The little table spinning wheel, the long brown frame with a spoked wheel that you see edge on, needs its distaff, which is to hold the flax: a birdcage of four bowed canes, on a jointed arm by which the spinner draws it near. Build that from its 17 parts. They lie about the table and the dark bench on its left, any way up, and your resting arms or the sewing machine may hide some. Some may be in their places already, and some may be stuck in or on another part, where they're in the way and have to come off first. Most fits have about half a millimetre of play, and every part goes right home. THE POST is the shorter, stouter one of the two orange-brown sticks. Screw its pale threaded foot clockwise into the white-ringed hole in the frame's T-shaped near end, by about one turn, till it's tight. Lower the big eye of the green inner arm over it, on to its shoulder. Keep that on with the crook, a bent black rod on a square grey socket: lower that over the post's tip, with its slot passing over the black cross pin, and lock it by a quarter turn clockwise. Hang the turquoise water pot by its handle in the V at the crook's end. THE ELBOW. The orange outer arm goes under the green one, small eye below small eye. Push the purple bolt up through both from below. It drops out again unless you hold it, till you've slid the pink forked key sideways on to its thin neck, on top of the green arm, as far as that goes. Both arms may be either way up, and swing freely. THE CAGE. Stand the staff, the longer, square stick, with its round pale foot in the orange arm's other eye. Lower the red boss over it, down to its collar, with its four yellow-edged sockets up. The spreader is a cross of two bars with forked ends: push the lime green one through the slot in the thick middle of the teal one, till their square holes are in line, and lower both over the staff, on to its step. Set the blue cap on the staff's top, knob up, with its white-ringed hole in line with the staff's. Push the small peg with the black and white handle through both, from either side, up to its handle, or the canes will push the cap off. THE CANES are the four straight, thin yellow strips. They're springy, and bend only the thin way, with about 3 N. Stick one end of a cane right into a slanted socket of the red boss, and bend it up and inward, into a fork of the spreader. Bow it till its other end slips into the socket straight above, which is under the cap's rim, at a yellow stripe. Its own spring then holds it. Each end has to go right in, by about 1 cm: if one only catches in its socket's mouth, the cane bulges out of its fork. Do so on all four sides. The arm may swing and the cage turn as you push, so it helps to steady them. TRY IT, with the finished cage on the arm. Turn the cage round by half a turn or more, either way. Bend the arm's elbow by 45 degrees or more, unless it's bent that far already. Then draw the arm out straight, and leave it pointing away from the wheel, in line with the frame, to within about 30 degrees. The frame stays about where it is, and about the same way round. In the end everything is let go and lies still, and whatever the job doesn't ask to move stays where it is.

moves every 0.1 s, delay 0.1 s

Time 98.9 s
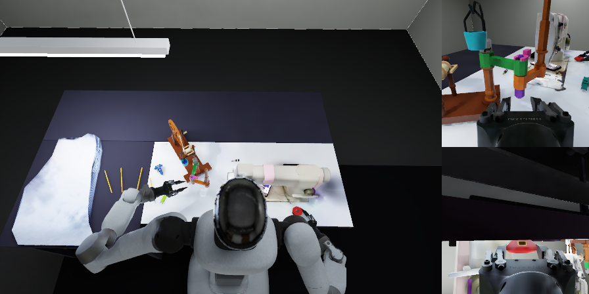C560 R605853347455526586411501454054e597775231 L449831384585532541544498410037e375757277

R500498502501500500460
R500499501500500500460
hold
hold
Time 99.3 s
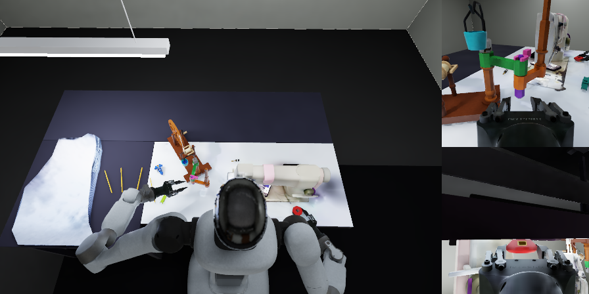C560 R606852348455525586411502454054e596775231 L449831384585532541544498410037e375757277

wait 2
R498490500499500500490
R496481500498500501490
R491467500495499502490
R487458501492498503490
